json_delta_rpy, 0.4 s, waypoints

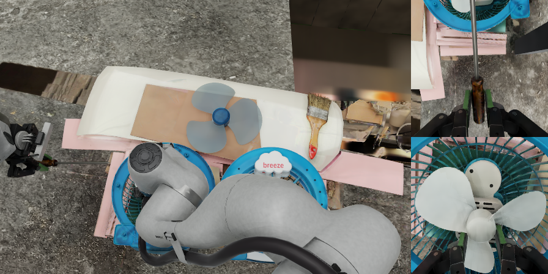R 370 145 120, 2 -1 -100, 20 -98 2, 39. L 383 431 284, 0 -30 -95, -100 0 0, 19. Camera 78 -7 1261, 39 5 -92, 12 -99 0

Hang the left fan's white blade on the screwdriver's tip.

{"right": {"position": {"x": -1.3, "y": -20.6, "z": 166.9}, "rotation": {"roll": 25.4, "pitch": 0.9, "yaw": -1.1}, "grip": 0.00}, "left": {"grip": 0.00}}
